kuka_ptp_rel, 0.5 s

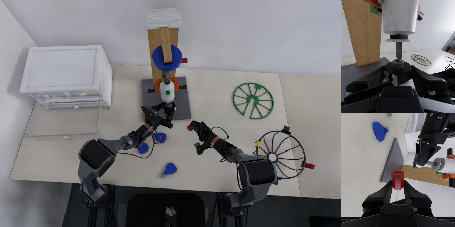R joints 4 100 -25 -40 -54 -78, 333 -118 113, 66 65 -37, 25 28 93, 28. L joints -38 110 -42 2 -52 -14, 394 17 156, 79 -58 -18, -54 -81 23, 62. Camera -6 -3 1088, 37 0 -93, 6 -100 2

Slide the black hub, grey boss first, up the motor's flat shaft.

R: GRIP(0.0)
L: PTP_REL {A1 0.01, A2 -0.17, A3 -0.06, A4 0.02, A5 0.22, A6 -0.02}
L: GRIP(20.5)
